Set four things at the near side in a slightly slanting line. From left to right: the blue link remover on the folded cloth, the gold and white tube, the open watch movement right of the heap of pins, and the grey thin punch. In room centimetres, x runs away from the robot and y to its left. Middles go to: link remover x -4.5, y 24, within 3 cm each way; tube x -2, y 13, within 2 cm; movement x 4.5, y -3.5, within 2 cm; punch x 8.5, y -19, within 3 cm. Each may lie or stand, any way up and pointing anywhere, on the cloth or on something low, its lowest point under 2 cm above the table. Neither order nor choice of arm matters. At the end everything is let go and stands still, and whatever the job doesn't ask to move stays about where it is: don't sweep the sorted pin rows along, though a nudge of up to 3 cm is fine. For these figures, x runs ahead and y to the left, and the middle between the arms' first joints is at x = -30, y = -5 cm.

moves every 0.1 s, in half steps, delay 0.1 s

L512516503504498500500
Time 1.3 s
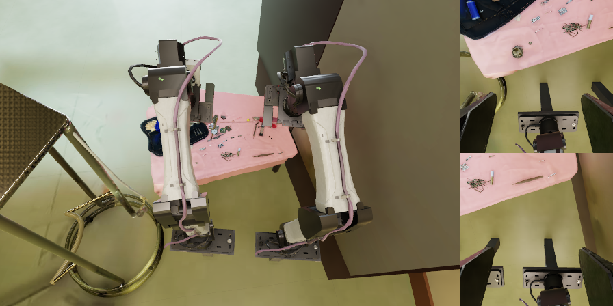C563 R543657350502588547600501494087 L476658355505589546600499491087

L523532508510498499500
L537550511512498499493
L544548520516500499493
L548544528518500498495
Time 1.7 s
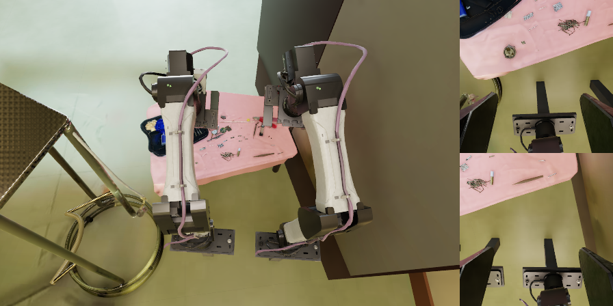C563 R543657350502588547600501494087 L481666355507590544599497490083

L534528529518498498500
L533532531516496497483
L537536531514496499484
L546548528512500499490
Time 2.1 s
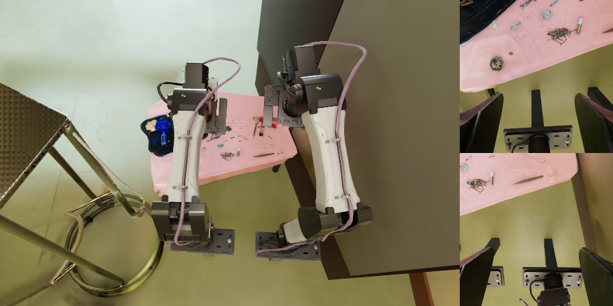C563 R543657350502588547600501494087 L488677358508589546599497488064

L536534523512498499500
L534534525512498497482
L536538529512498497483
L544552528508498499489
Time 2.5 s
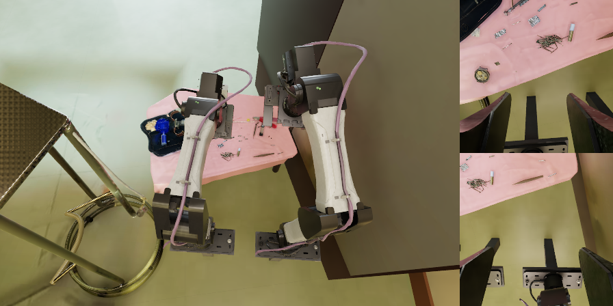C563 R543657350502588547600501494087 L495686360510588546599496486047

L536540525508498499500
L536544529506498499485
L537554531502498498486
L545568530500498500492
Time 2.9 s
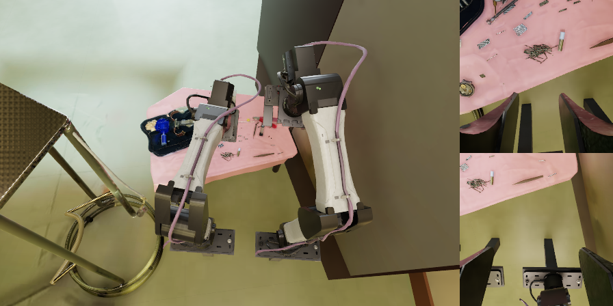C563 R543657350502588547600501494087 L500693361511588546599496485037

L536556523
L534556523500496500495
L532552527502496500494
L536558525500498502500
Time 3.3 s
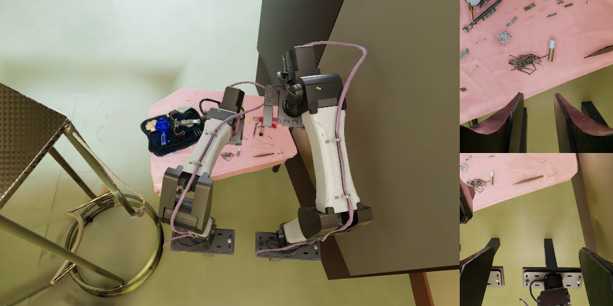C563 R543657350502588547600501494087 L506703364511589544599495484030

L532556519498498502500
L523538516
L515530515500498502500
L511528513498498504500
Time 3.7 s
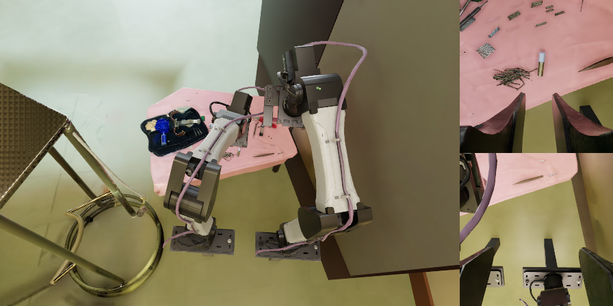C563 R543657350502588547600501494087 L511711366511590541599495484027

L511530509494500503500
L509526507494500503500
L509518507
L511512511498500502500
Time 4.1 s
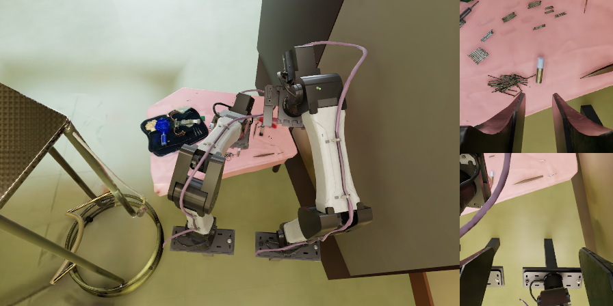C563 R543657350502588547600501494087 L512717366510592537599496484027

L513510511498500502500
L511514511496500504500
L511504513
L509496513
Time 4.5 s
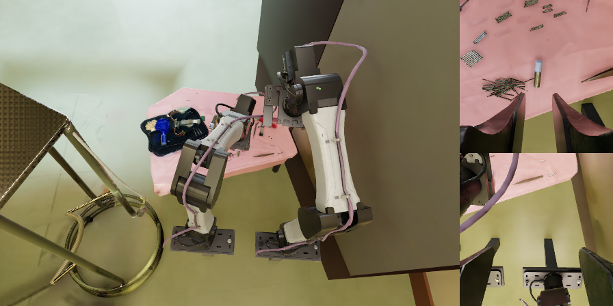C563 R543657350502588547600501494087 L513720366509594534598497483027

L507492513
L505492510
L505492510
L505492510
L505492510
L505492510
L505492510
L501496506
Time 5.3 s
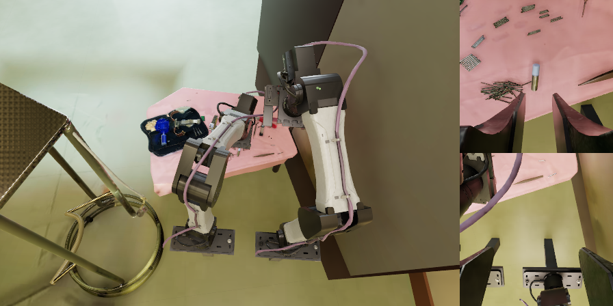C563 R543657350502588547600501494087 L514719367509593535599497483027

hold
L498502496
L498502496
L498502496
L498502496
L498502496
L498502496
L498502496
L498502496
L498502496
L498502496
L498502496
L498502496
L498502496
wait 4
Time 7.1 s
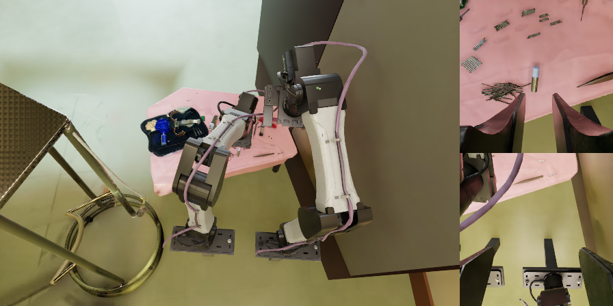C563 R543657350502588547600501494087 L514719367508593536599498483027

L500514502498506504500
L497528506493510507500
L497538508491510509500
L497538512491512507500
L499524512495510506500
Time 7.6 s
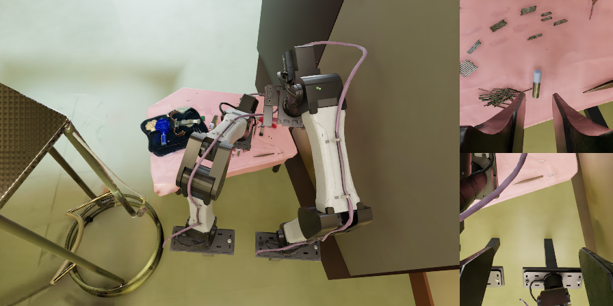C563 R543657350502588547600501494087 L513724367506595530598500482027

L501514512498508504500
L501510512498506502500
L501512510498506502500
L497514506498506502500
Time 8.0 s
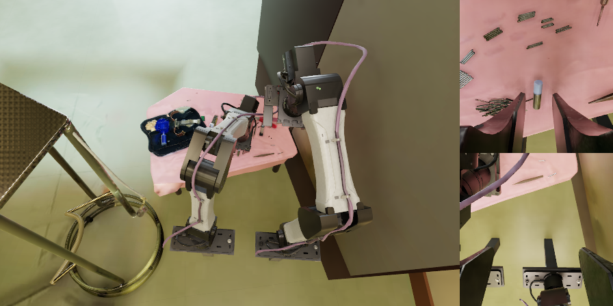C563 R543657350502588547600501494087 L513728367504596527598501480027

L496516500496506502500
L496522498494504503500
L494528495492504503500
L494528495494504503473
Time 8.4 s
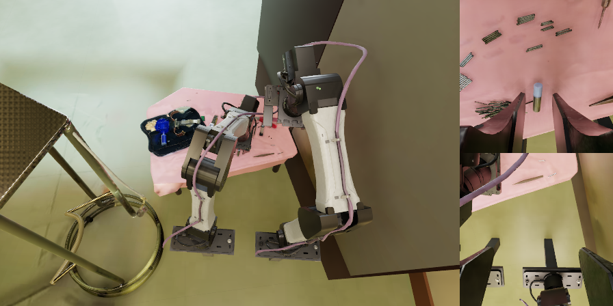C563 R543657350502588547600501494087 L513728368504597525598501480027

L494528495496504504473
L490526495496504504487
L489526493495504506495
L489526493495504506495
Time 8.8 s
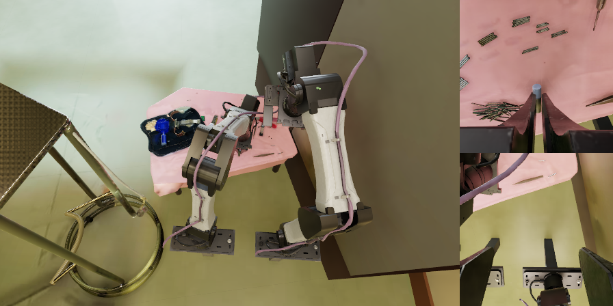C563 R543657350502588547600501494087 L514728368505597525598500480006

L489526493495504506495
L490508499502504502495
L493490505506504501495
L493470505512504499495
L493450505518504496495
L493426505525504492495
L493408505531504491495
L495428506525504492495
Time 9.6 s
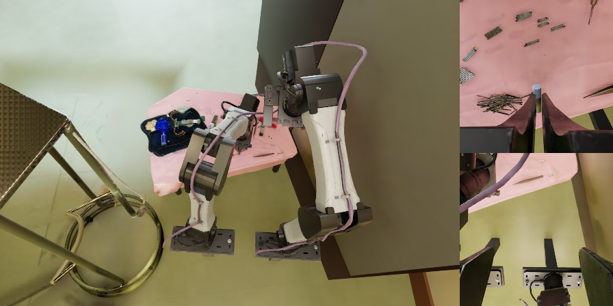C563 R543657350502588547600501494087 L514721368507594532598499480006

L494458501516504495495
L492486499508504501495
L492496497
L494492499506504501495
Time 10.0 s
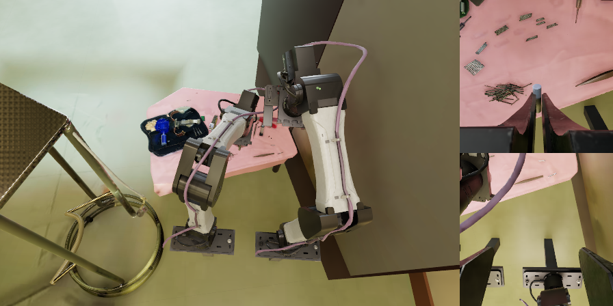C563 R543657350502588547600501494087 L514717368509593537598499480006

L494492501506504501495
L494492499506504501495
L494492499506504501495
L494492499506504499495
L494492499506504499495
L496492502506504499495
L498490502506504499495
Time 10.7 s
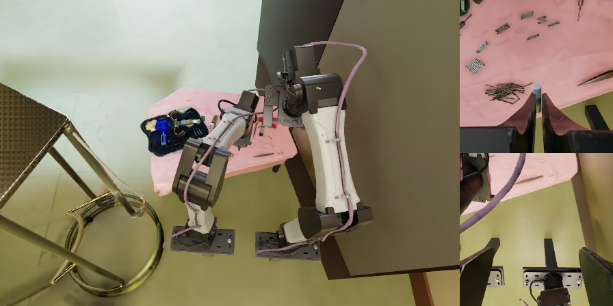C563 R543657350502588547600501494087 L514717368508593536598499480006

L498488504506504499495
L496488504506504499495
L496488504506504499495
L496488504506504499495
L498488504506504499495
L498488504506504499495
L500488502506504499495
L500488502506504499495
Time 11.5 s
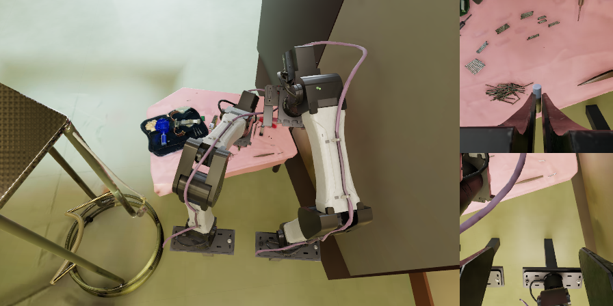C563 R543657350502588547600501494087 L514717368508593536598499479006

L498490502506502499495
L498490504506502499495
L498488504506502499495
L498488502506502499495
L498488502506502499495
L494484501508510499495
L488478499510518499495
L469474491512532503495
L451472488514544503495
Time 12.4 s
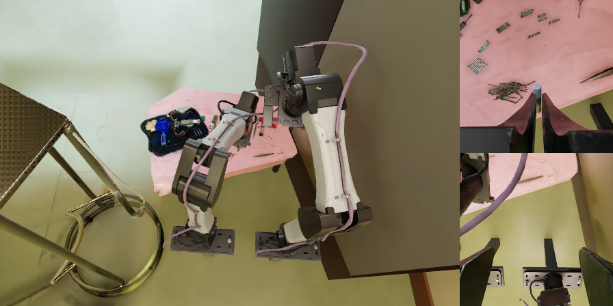C563 R543657350502588547600501494087 L513717367508593537597501474006

L431480484512548505495
L423490481510552505495
L437496482508548503495
L441508481504542500495
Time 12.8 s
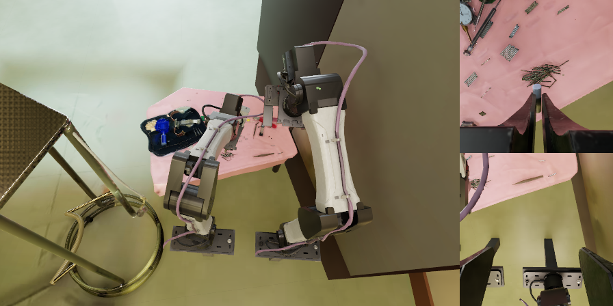C563 R543657350502588547600501494087 L501715364510592537591507458006

L442514479504538500495
L434520476502536500495
L455512484504530498495
L461520490499520494495
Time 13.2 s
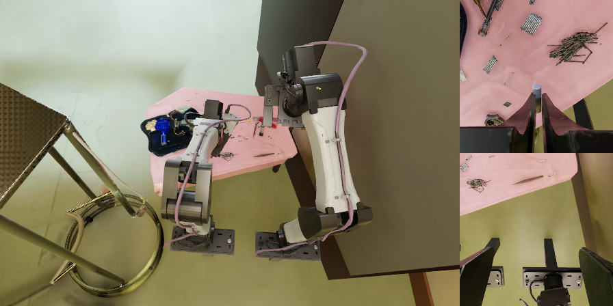C563 R543657350502588547600501494087 L487719360511594532583509445006

L469530491495512491495
L473532490493506491495
L481546484487504489495
L493548487485504489495
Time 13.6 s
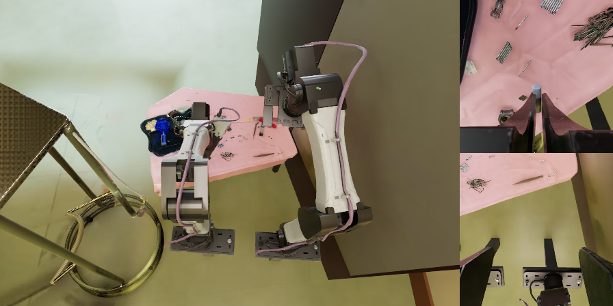C563 R543657350502588547600501494087 L482722359512595530582507444006

L499540490489502489495
L503534492491502487495
L504528496493504487495
L504528498493504487495
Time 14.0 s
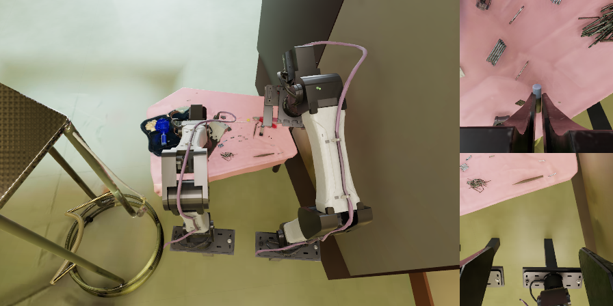C563 R543657350502588547600501494087 L480728357514597522583501444006

L506526501493502489495
L508520503497502490528
L508520503497502490528
L510520499497502490522
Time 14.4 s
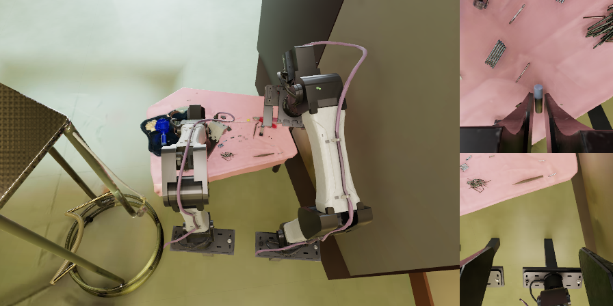C563 R543657350502588547600501494087 L479728357514597521583501444021

L515520493495504490500
L515520489493504489500
L515520489493504489500
L515520489493502489500
L513508493499500492500
L510494497504498496500
L510494497
L508496497502498496500
L508496497
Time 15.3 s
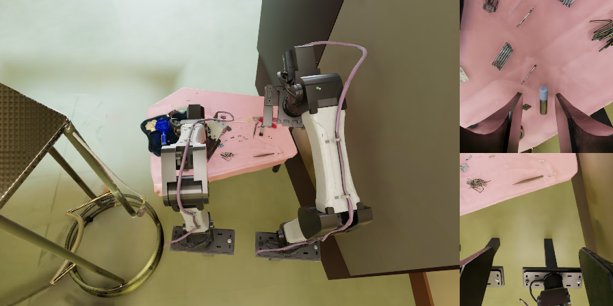C563 R543657350502588547600501494087 L479728358513597522583502444033

L506496497
L506496497
L506496497
L506496497
L506496497
L506496497
L506496501
L506496503
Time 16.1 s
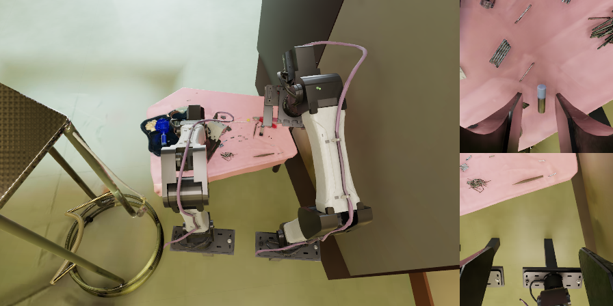C563 R543657350502588547600501494087 L479728357513597522583501445033

L506498503
L506498503
L506498503
L506498505
L506498505
L506498505
L506498505
L506498505
L504498504
L504498504
L502498502
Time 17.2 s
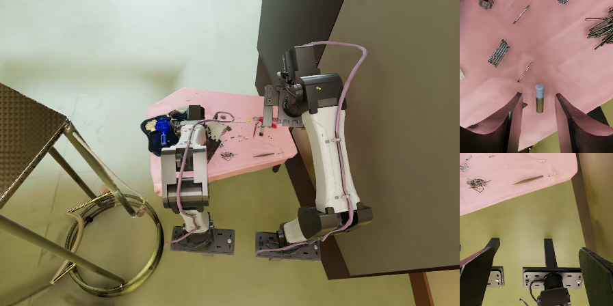C563 R543657350502588547600501494087 L480728357514596523583501445033

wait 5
L500482502508500499500
L500464502516500499500
L496440500526498502500
L490424499530498505500
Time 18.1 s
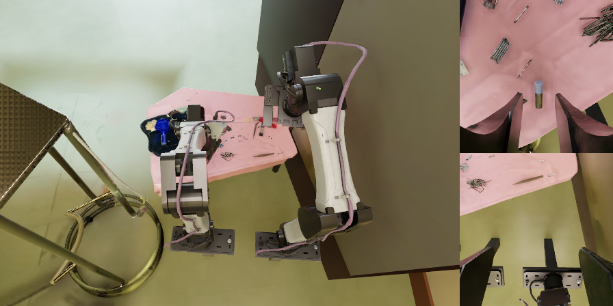C563 R543657350502588547600501494087 L480723357514594530583505445033

L465446489520490506515
L448476477503482508515
L439504464489480509509
L439516460483480509500
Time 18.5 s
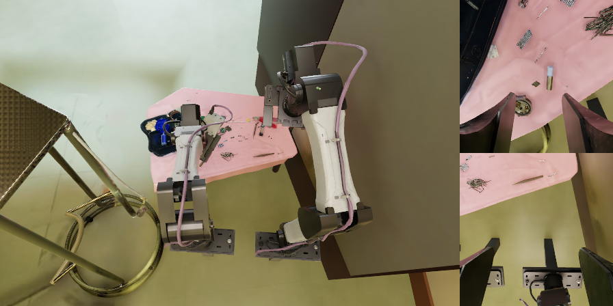C563 R543657350502588547600501494087 L476714358512590542586512450048

L447512463485484511500
L453514468485486511500
L459518470485488509500
L462518473485490509500
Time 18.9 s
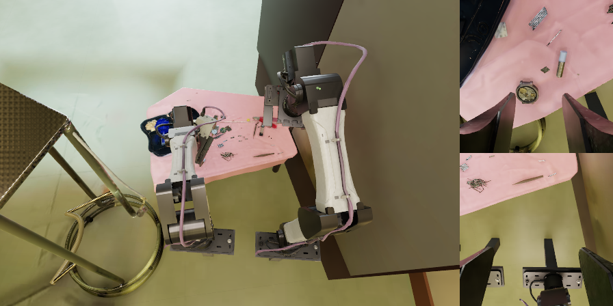C563 R543657350502588547600501494087 L472715355509591540589511455048

L464522473483490509500
L466524473481492508500
L464526473481492508500
L466528473479492506500
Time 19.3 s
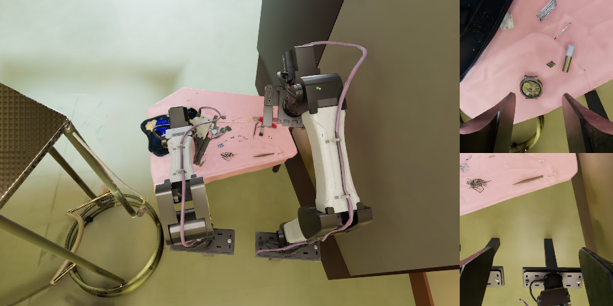C563 R543657350502588547600501494087 L469715354507592539590511459048

L472524475481494506500
L476520478483496507500
L480516482485498507500
L480516482487498507500
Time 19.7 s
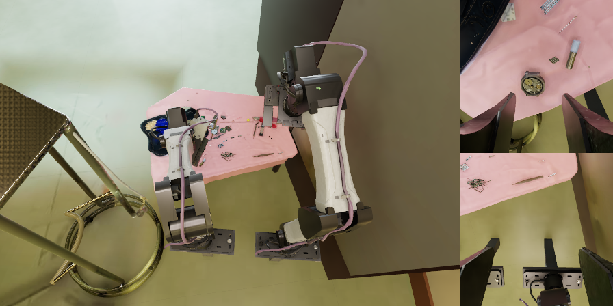C563 R543657350502588547600501494087 L468717353506593537591509460048

L479516484487498509500
L477516484487498509500
L478516482487498507500
L480516482487498507500
L480516482487498507500
L480516482487498507500
L480516482487498507500
L480516482487498509500
L480516482487498509500
L480516482487498507500
L481516484487498507500
L481516484487498507500
L479516484487498507500
L480516482487498507500
L480516482487498507500
L480516482487498509500
L479516484487498509500
L480516482487498507500
L481516484487498507500
L481516484487498507500
L480516482487498507500
L475530484484498505500
L471542485480500502500
L469554485476500500500
L473556490476500498500
L478544496482502498500
L484532503486502499500
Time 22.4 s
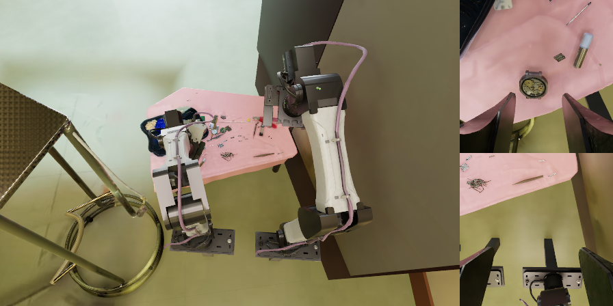C563 R543657350502588547600501494087 L465725350508596525592503461048

L485524507490502499500
L485520511492502499500
L485522511492502499500
L485522511490502499500
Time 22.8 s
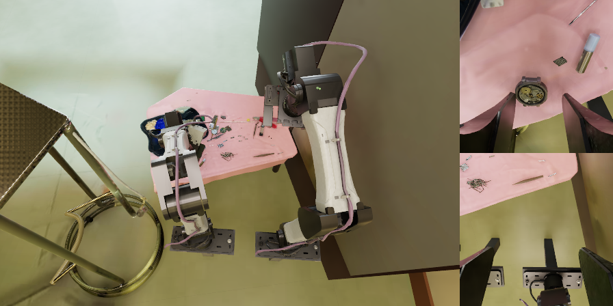C563 R543657350502588547600501494087 L465728350509597521592500460048

L488526505488502499500
L490530499488502499500
L491530493488502499460
L491528491488502499460
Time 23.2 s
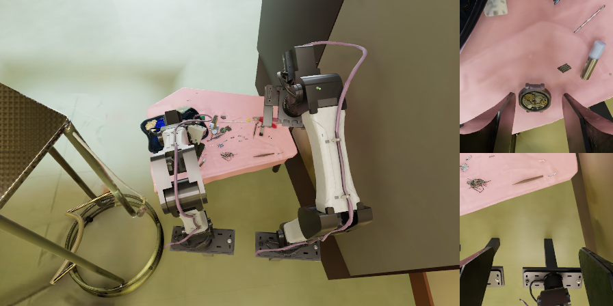C563 R543657350502588547600501494087 L465729351509598520592500460032

L493528489488502499469
L493528489488502497470
L493528489488502497470
L493528489488502497490
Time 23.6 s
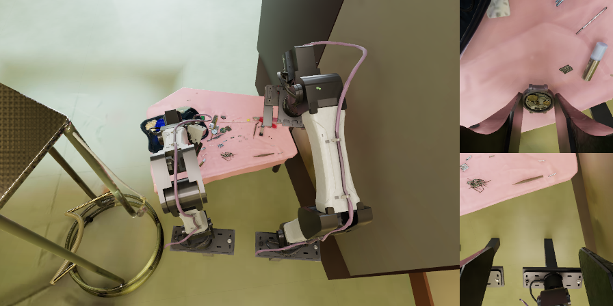C563 R543657350502588547600501494087 L465729351509598520592499460032

L493510493496502500490
L490492499504502502490
L490472499512502505490
L490450499521502508490
L490430499529502511490
L490422499533502511490
L492452497521502508490
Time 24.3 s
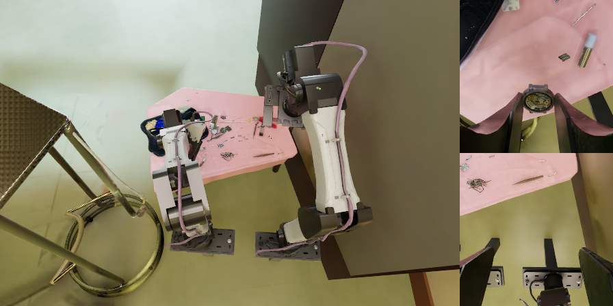C563 R543657350502588547600501494087 L464720352506594533592508461032

L493482493508502505490
L493506493
L493512493494500501490
L491510493
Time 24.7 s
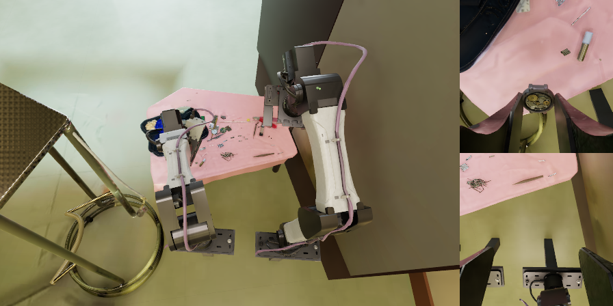C563 R543657350502588547600501494087 L464714352504591541591513461032

L491510493
L491510493
L491510493
L493510493
L492510495
L494510495
L494510495
L494510495
L494510495
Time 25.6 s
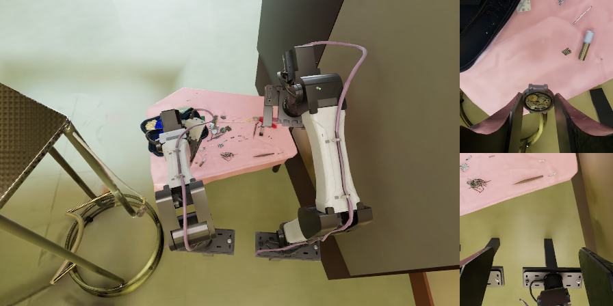C563 R543657350502588547600501494087 L464714352504591540591513461032

L494508495
L494506495
L496506496
L496506496
L496506496
L496506496
L496506496
L496506496
L496506496
L496504496
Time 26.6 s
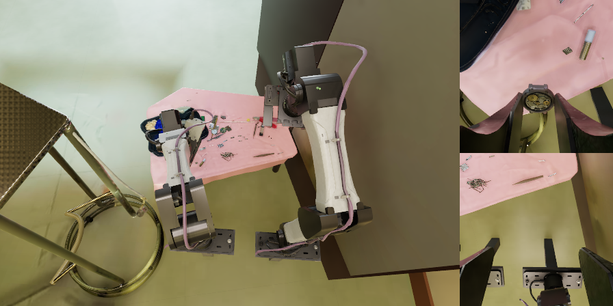C563 R543657350502588547600501494087 L464715352504592539591513461032

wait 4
L508488503502494500490
L518478506506488499490
L545472514509484495490
L568464522509482493490
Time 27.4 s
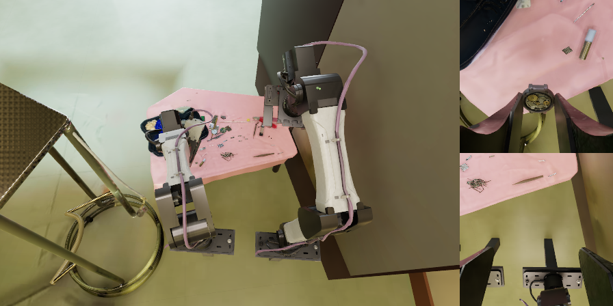C563 R543657350502588547600501494087 L464715352503592539592512463032

L578460527509482491490
L579464533507480491490
L577464539507480491490
L577468541505480490490
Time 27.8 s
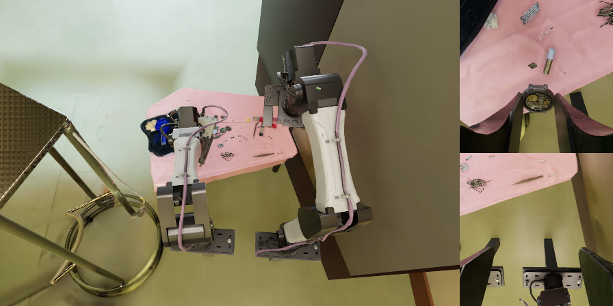C563 R543657350502588547600501494087 L477714354507592539594508466032

L579482539499482492490
L579488537497482492490
L577490537497484494490
L579492535497484494490
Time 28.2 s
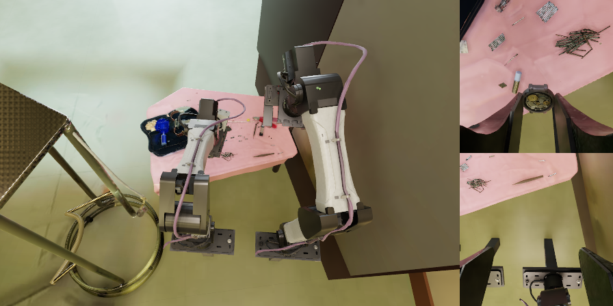C563 R543657350502588547600501494087 L490713359509593537595503468032

L581496537496484496490
L579498535496484496490
L579506535496488498490
L579512535496490500490
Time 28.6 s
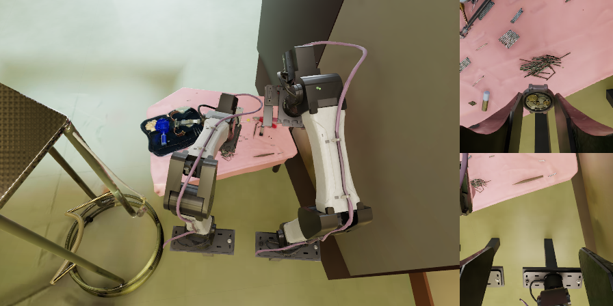C563 R543657350502588547600501494087 L502716363510594532596500471032

L575514535496492502490
L571522533494496503490
L562524530493500505490
L546520522495500506490
